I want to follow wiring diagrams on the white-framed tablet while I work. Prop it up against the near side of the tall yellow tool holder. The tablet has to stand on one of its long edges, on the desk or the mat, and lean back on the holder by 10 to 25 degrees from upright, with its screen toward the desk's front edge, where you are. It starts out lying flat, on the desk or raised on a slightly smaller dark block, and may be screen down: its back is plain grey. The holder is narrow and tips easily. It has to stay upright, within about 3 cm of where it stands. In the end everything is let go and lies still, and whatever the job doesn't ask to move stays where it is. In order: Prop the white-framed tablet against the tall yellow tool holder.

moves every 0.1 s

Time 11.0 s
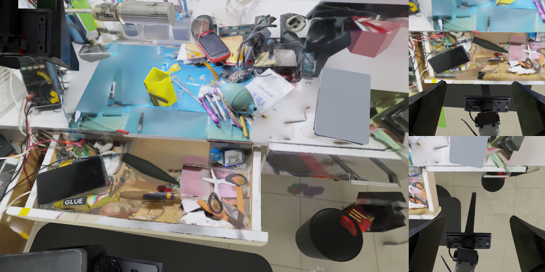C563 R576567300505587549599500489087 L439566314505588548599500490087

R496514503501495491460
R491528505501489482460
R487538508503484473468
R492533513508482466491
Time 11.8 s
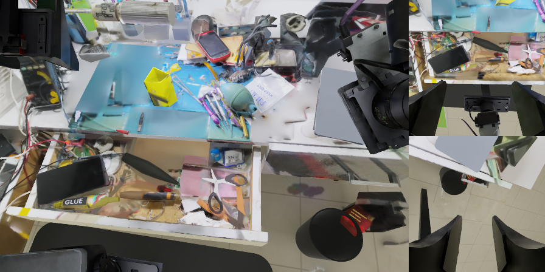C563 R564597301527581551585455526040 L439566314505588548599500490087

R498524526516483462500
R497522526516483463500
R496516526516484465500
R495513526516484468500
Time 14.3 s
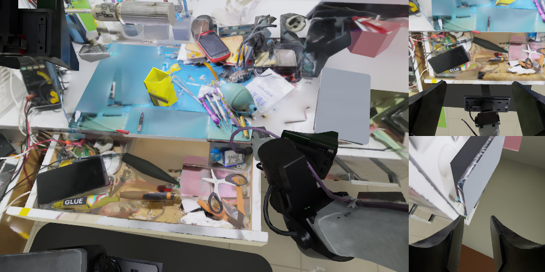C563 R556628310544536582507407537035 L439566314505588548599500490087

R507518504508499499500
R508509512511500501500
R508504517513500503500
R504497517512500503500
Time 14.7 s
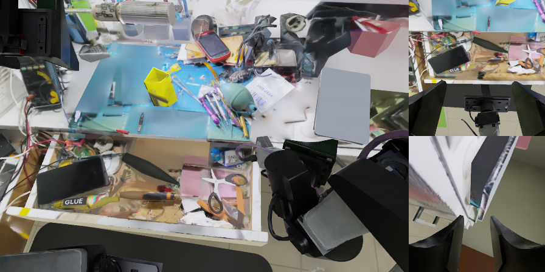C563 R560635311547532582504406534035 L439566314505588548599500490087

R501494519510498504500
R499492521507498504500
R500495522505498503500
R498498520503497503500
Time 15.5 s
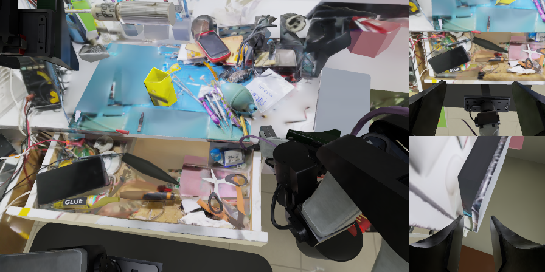C563 R562634316547528584506404528035 L439566314505588548599500490087

R498500518501497502500
R497500516501497502500
R497500513501497502500
R496501511501497502500
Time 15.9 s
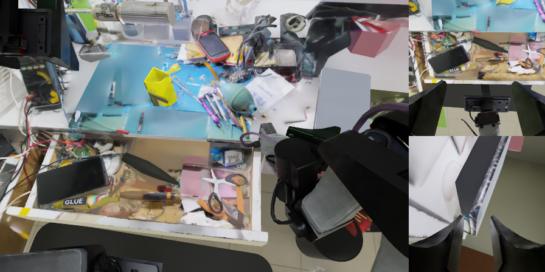C563 R562634318547528584505404529035 L439566314505588548599500490087

R496500511501497502500
R496500511502497503500
R496499511502498503500
R497500509502498502500
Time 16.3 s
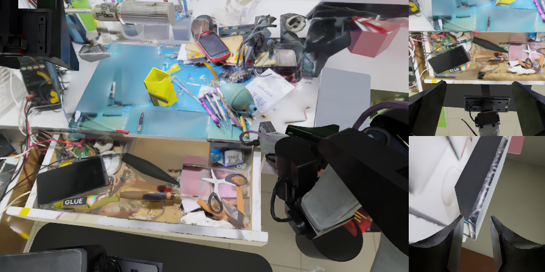C563 R561634320545528585506404528035 L439566314505588548599500490087

R498500505
R499501502
hold
hold
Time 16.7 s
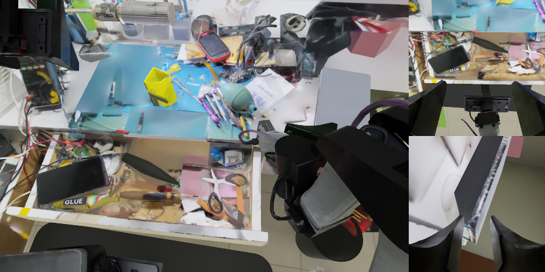C563 R561634321544527586507404527035 L439566314505588548599500490087

hold
hold
R501499500500500500465
R501499500500500500465
R500498500500500500483
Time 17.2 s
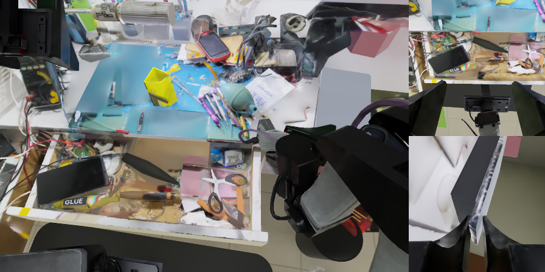C563 R561634321544526586506404526015 L439566314505588548599500490087

R500501498498500500486
R500494499500500500486
R500488499501500500486
R501477499503500499490
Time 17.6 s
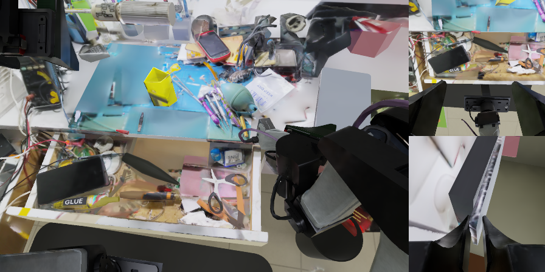C563 R561632321544525586506403525013 L439566314505588548599500490087

R501469498505500499490
R500461492506501502488
R500458485505503505490
R499457480505504508492
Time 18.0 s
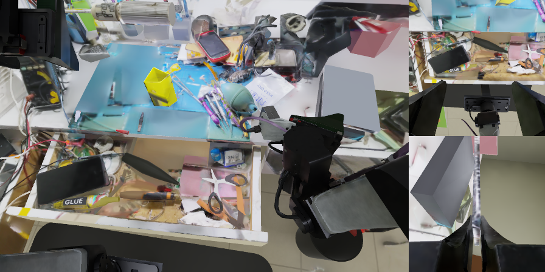C563 R560619321543520588510402517008 L439566314505588548599500490087

R499452479508505511492
R499460481507505510492
R502469482505506509492
R503483487502506505492
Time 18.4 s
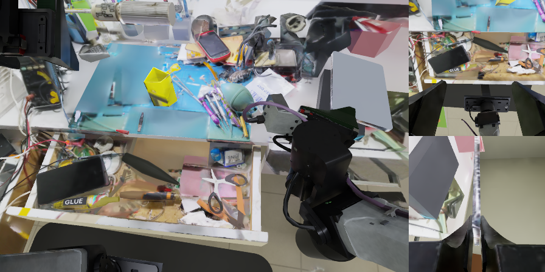C563 R560608317542519589520403511008 L439566314505588548599500490087

R502488492502505503492
R501488496504504502492
R500484498506504503492
R500482499507504503492
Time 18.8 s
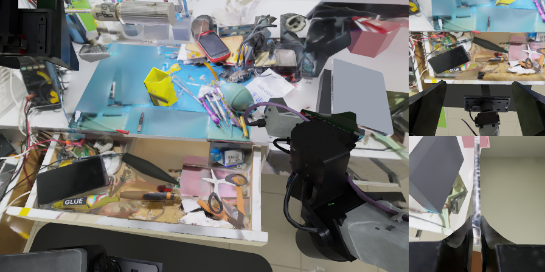C563 R560610316543522588520403515008 L439566314505588548599500490087

R500481499507504503492
R500481500507503503492
R500485501506503502492
R500492500503502501492
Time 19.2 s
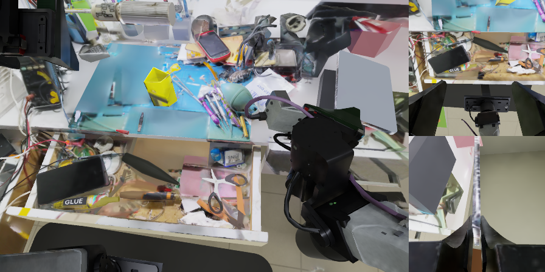C563 R560605315545518587522403509008 L439566314505588548599500490087

R500499500
hold
hold
hold
R491496500500494508492
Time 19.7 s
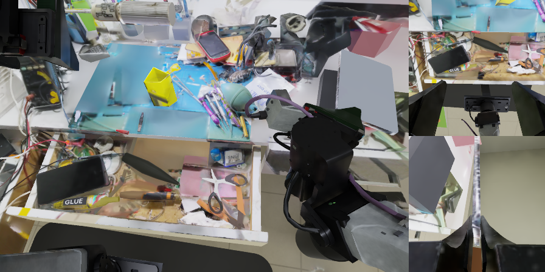C563 R560605315546518587523403508008 L439566314505588548599500490087

R482492500501488517492
R473487499501482525492
R467488500499478529492
R463496500496475530492
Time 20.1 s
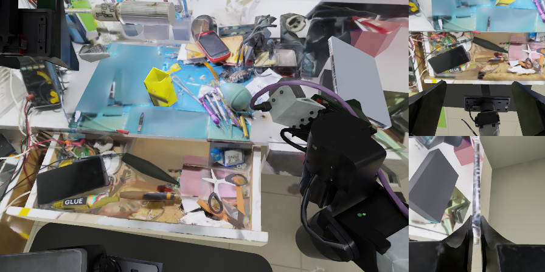C563 R555596314529520593544410505008 L439566314505588548599500490087

R461502498493474530492
R459505498492473530492
R459502498493473531492
R456498499493473532492
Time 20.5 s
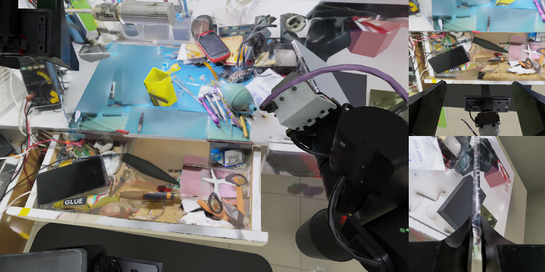C563 R546596314502529596565427521008 L439566314505588548599500490087

R453494499494471533492
R448491500493470533492
R446488501494468533492
R443488501493467531492
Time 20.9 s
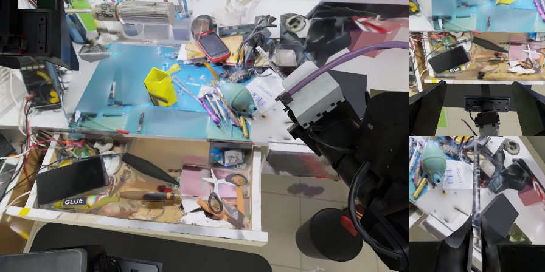C563 R537596314473533590576450541008 L439566314505588548599500490087

R441489502492466529492
R443491502492468525492
R448490501493470523492
R451487503495471521492
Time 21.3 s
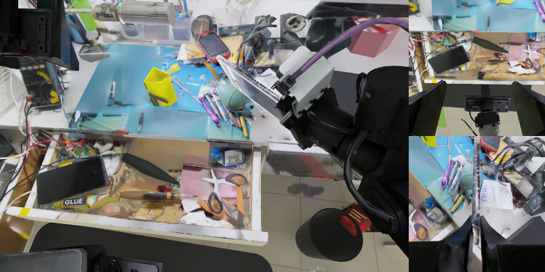C563 R525597316448535578573471562008 L439566314505588548599500490087

R451488502494471520492
R445495501491467520492
R443495503491466521492
R439492509493465522492
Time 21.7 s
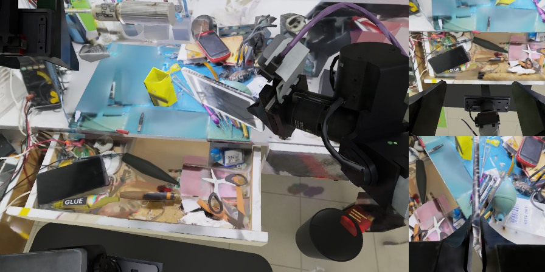C563 R512602319427536558560493580008 L439566314505588548599500490087

R437490512494465522492
R435492518496466519492
R432496520497466517492
R438499519498470514492
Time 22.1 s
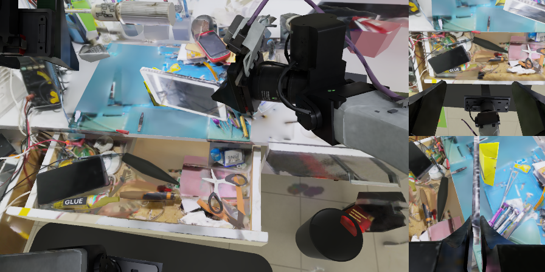C563 R494605330411530536539507592008 L439566314505588548599500490087

R446503517497474511492
R460502509497478509492
R468501504497481508492
R480501494497485506492
